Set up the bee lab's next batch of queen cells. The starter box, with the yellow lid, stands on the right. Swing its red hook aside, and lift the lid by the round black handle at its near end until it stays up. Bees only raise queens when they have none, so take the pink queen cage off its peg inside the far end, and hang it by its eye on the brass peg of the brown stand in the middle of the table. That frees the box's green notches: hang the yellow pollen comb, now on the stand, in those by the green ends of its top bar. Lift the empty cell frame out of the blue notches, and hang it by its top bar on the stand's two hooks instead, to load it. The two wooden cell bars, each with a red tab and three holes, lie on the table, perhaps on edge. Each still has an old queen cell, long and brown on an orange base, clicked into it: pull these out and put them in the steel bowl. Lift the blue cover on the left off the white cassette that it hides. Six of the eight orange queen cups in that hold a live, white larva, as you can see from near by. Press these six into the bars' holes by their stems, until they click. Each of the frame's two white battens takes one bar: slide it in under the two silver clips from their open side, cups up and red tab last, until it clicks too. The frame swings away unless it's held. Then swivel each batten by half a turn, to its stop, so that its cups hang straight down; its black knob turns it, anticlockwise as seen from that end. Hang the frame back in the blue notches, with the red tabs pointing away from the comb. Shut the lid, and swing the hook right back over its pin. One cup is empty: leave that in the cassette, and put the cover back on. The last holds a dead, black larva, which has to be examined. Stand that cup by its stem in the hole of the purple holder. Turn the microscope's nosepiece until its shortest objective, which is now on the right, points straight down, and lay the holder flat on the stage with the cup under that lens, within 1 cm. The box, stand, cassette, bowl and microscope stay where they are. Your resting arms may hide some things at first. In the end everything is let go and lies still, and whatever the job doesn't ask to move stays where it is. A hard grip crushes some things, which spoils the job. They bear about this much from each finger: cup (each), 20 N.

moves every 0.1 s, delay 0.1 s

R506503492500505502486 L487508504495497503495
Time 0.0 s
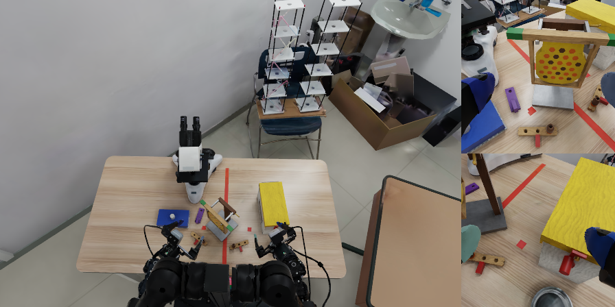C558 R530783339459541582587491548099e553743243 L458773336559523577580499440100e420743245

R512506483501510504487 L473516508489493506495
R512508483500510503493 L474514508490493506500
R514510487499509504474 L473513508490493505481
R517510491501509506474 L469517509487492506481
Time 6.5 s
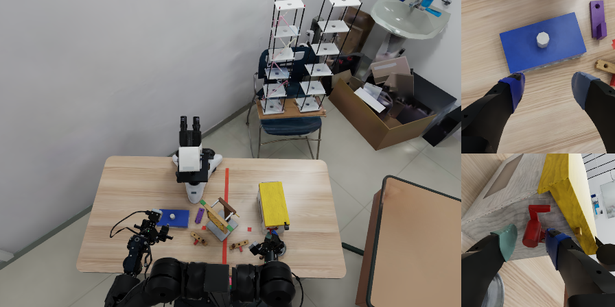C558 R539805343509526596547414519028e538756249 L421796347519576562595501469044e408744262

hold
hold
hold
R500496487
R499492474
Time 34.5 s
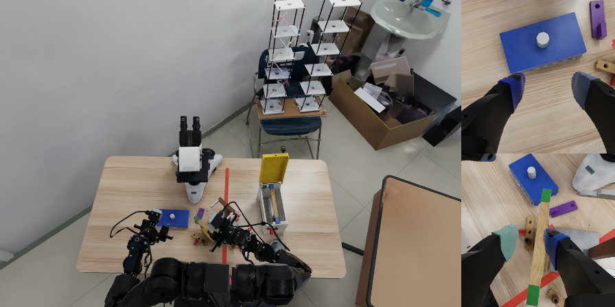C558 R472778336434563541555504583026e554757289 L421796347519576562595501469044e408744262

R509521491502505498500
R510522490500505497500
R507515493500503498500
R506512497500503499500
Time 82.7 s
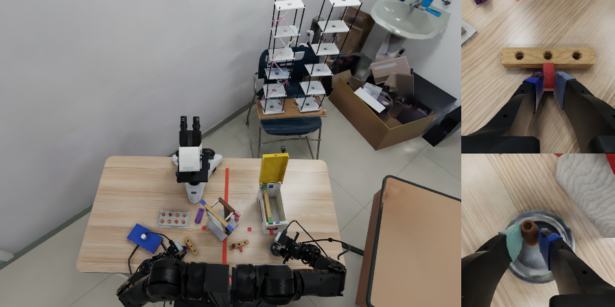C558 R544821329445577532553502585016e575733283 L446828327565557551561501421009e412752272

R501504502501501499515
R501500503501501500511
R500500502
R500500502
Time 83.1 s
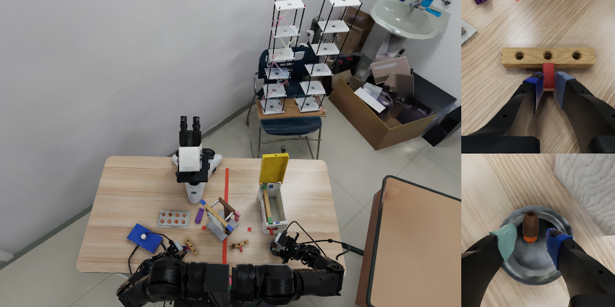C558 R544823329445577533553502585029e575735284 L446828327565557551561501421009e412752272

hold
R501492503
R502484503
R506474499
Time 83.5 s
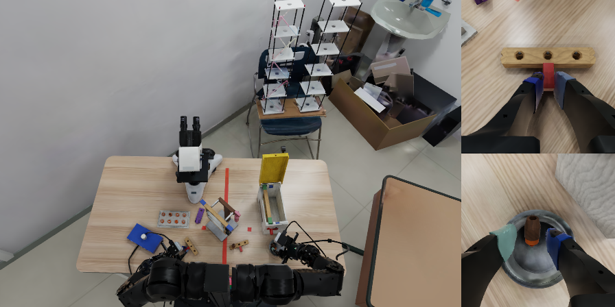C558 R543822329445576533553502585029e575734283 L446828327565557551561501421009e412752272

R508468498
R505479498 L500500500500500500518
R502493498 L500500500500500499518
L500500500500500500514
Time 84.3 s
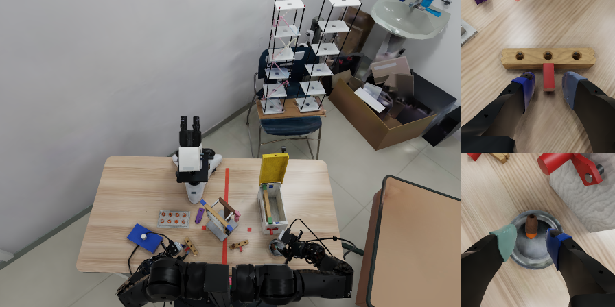C558 R545813329445577534554501584029e578726281 L446828327565557551561501421026e412752272

R487497498499504506500 L494487495
R475496496499507513500 L487475491
R481498495499504510500 L488481492
R480498496499504511506 L496490510495499506500
R474494498499507515506 L500492526489498511500
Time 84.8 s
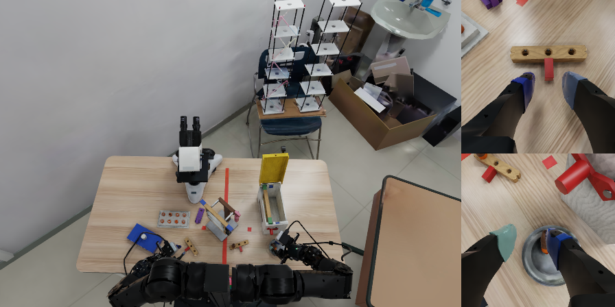C558 R539811328438570537559509580030e578728280 L442823325563560549561501421026e408747270

R468494497499508516500 L500488536490499511500
R468494497499508516500e495514493 L499488541491499511500
R479497498499505511500e496511494 L500492527494499507500
R479495501499505512500 L500493528495499508500
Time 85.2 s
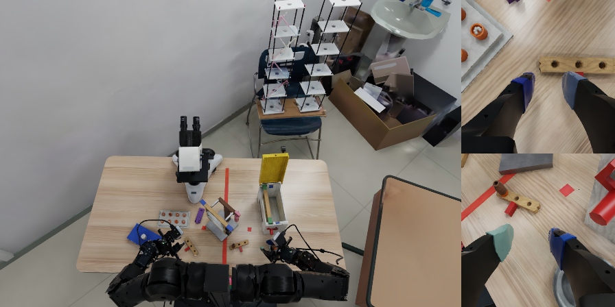C558 R528809327429557543563523574034e576732279 L441820337550576541563499423026e407747275

R474493503499507515500 L498499530489499512500
R468493503499508517500 L499497538489498512500e509509539
R468493503499508517500 L497497538490498513500e511507543
R471492506499508517500 L493502530489498515500
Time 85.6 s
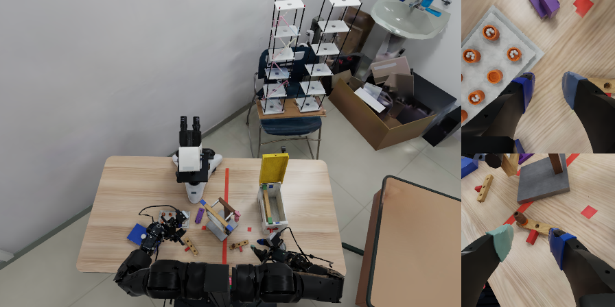C558 R517806329424541549564537568034e573738278 L440820349535589529565499424026e411751286

R472493506499508517500 L495503529489497514500
R474494506499508517500 L497502517494498508500
R476496505498508516500 L500500508
R485498504499505510500 L498502499
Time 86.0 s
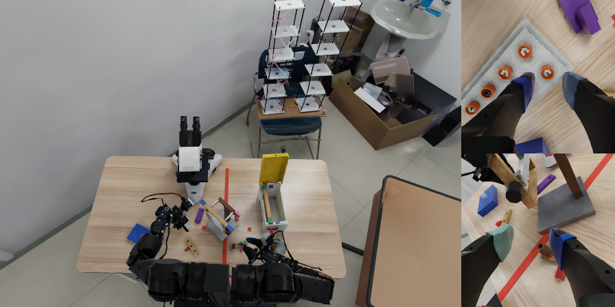C558 R505803331422523558560553560034e568745278 L439820358521596520567501426026e417753298

R488498504499504509500 L499501499
R489498505499505510500 Le496495503
R488498504500505510500 Le495495503
R492499502500503507500
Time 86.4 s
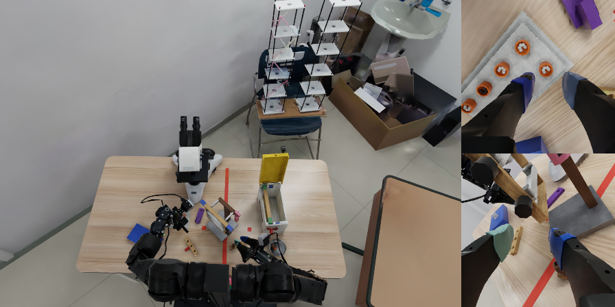C558 R500801333423513563555562556034e564750278 L438821357520596519567501426026e416752299

R494500502499503505500 L500499502
R494500503499503506500
R493500503500503507500
R494500503500504507500
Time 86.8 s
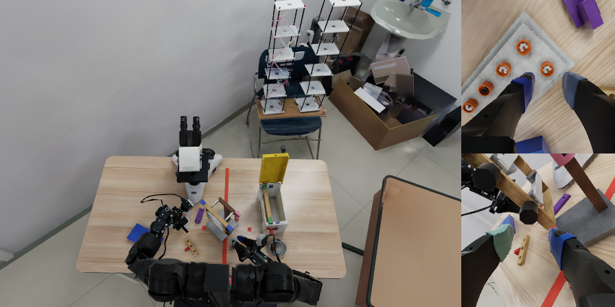C558 R497801334425506566552567553034e561753277 L438821358520596519567501426026e416752299

R493500502499504507500
R495500501499502504500
hold
Le497496502
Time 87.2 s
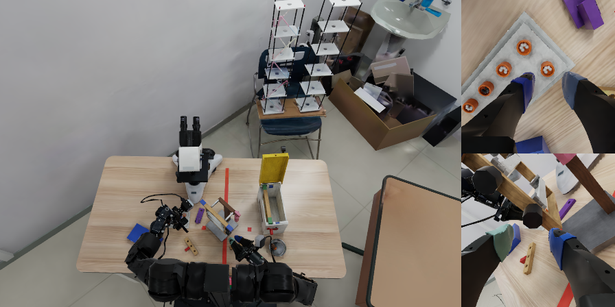C558 R495801334427501568549571551034e558755277 L438821358520596519567501426026e415751299

Le497496502
hold
hold
hold
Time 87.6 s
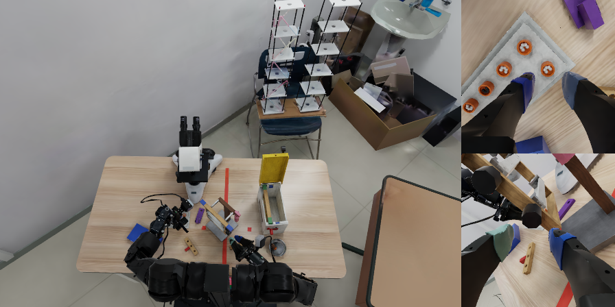C558 R495801334427501568549571551034e558755277 L438821358520596519567501426026e415751300

hold
L500507500
L501514501
L501515499
L502511499
L500505500
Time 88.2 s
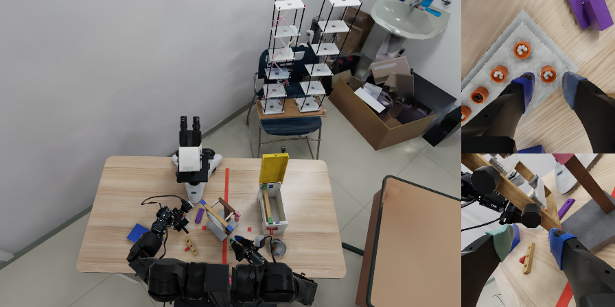C558 R495801334427502568549571551034e558755277 L438825358520596520568501427026e417752300

hold
L501499501500501499495
L501499501500501499495
L500500500500500500490
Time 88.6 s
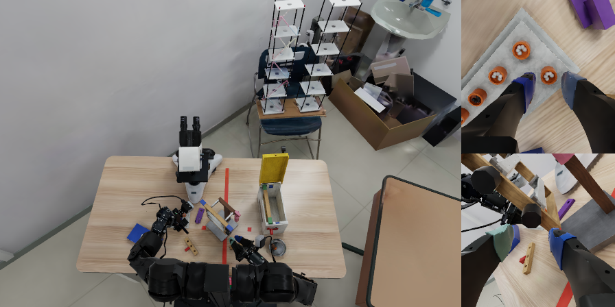C558 R495801334427501568549571551034e558755277 L438826358520596519568500426024e417752301

L501500500500500500490
L501500499500500500491
L500500500500500500493
L500500500500500500495
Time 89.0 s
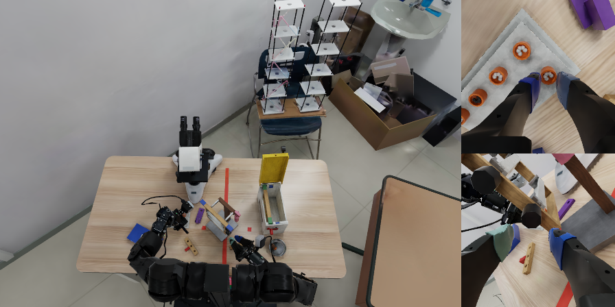C558 R495801334427501568549571551034e558755277 L438826358520596519568500426015e417752301

L500500500500500500495
L500496499500500500505
L499492499
L501483497
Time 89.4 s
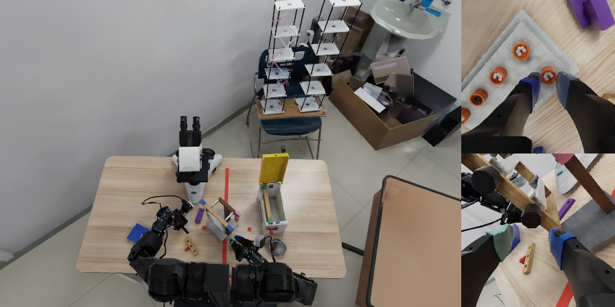C558 R495801334427501568549571551034e558755277 L438825358520596519567501426015e416752300

L503477494
L508482482
L513490472
L512497472
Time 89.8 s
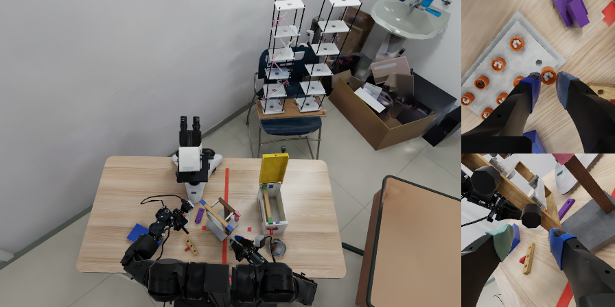C558 R495801334427501568549571551034e558755277 L440818354520596521568502427015e412750296

L512500472
L512501470
L511503472
L509502476
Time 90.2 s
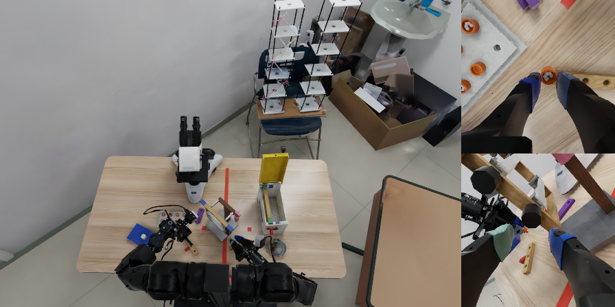C558 R495801334427501568549571551034e558755277 L445818342521596520568500426015e409749289

L507501479
L507502479
L506501483
L504501487
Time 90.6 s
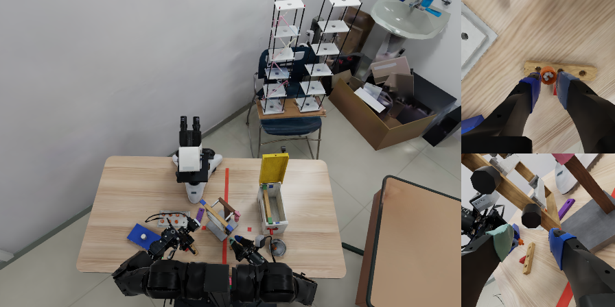C558 R495801334427501568549571551034e558755277 L448819334521596520568500426015e408748284

L502501492
L501504495
L500506497
L500508496
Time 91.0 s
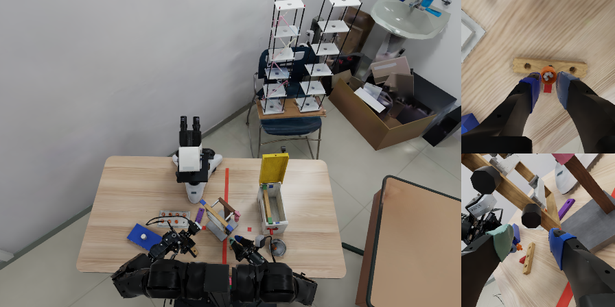C558 R495801334427501568549571551034e558755277 L449819332521596520567501426015e407748283

L500508496
L500508496
L500506497
L500504497
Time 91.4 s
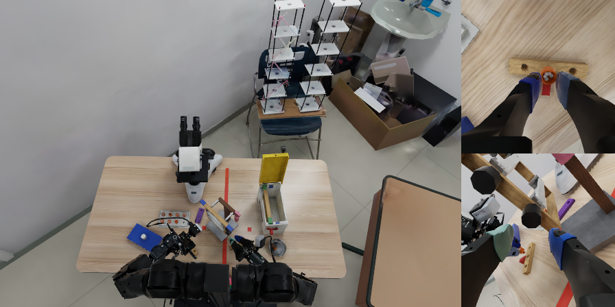C558 R495801334427501568549571551034e558755277 L449822331521596520567501426015e408749282

L500502499
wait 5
L500501500
L500503500
L500504500
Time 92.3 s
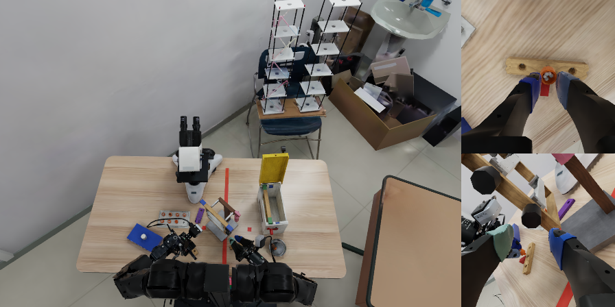C558 R495801334427501568549571551034e558755277 L449823330520596520567501426015e408749282

L500505500
L500506501
L500506501
L500506500
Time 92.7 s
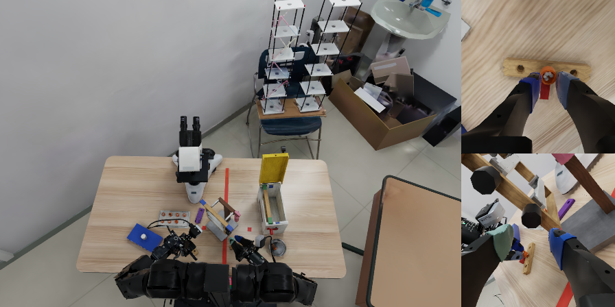C558 R495801334427501568549571551034e558755277 L449825330520596519568501426015e409750282

L500505500
L500503500
hold
L499497500
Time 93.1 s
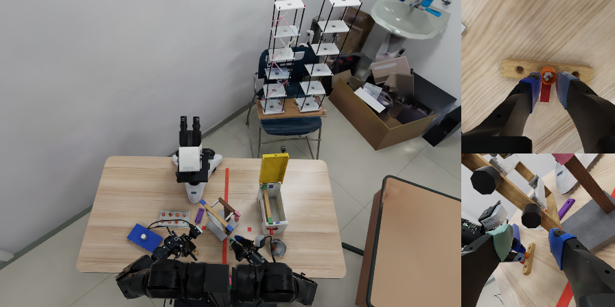C558 R495801334427501568549571551034e558755277 L449826330520596519567500426015e410750282

L499493499
L499493500
L499497500
hold
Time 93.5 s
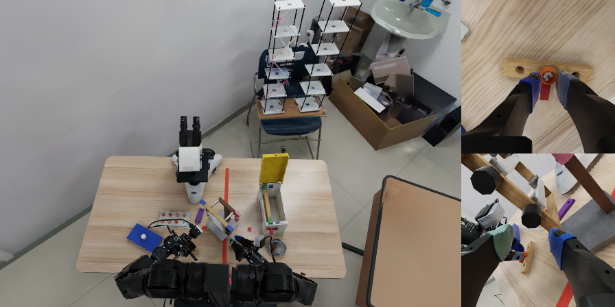C558 R495801334427501568549571551034e558755277 L450825330521596520567501426015e409750282

hold
L500501501
L501503501
L500505501
L501505501
L500503501
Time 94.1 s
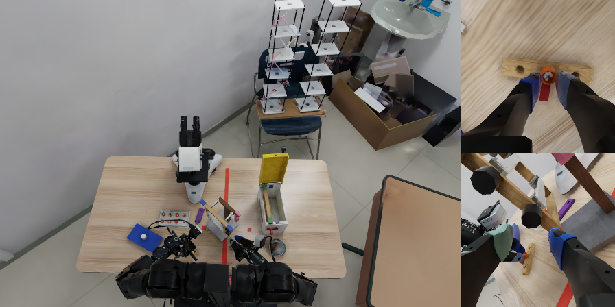C558 R495801334427501568549571551034e558755277 L449826330520596519568500426015e410750282

hold
L501501501500501500514
L501501501500501500507
hold
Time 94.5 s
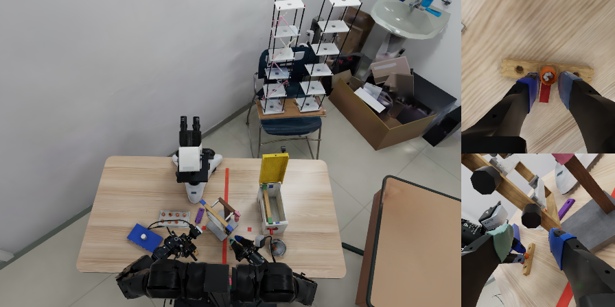C558 R495801334427501568549571551034e558755277 L449827329520596519567500426021e410751282

hold
hold
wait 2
L499495499
L498491499
